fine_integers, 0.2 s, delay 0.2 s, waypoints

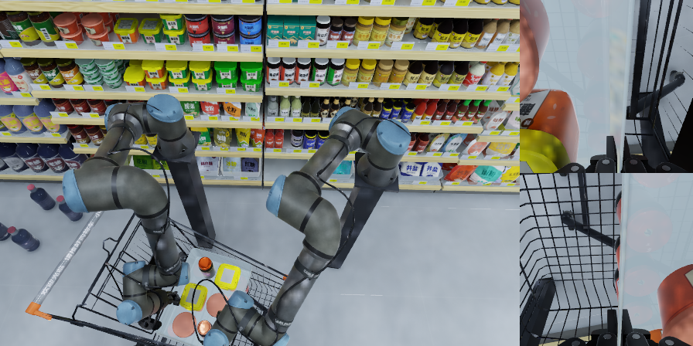R -537 56 534, 46 -6 -89, 15 99 1, 5. L -499 324 524, 44 -15 -88, 14 98 -10, 5. Camera -821 -81 1951, 56 9 -83, 16 -99 0
-53672,5595,53416,1979,26559,-352,488,-49929,32418,52441,1606,26595,-1778,470

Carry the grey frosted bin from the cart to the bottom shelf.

-53780,5263,57495,1993,26547,-391,24,-50023,32061,56545,1607,26596,-1763,24
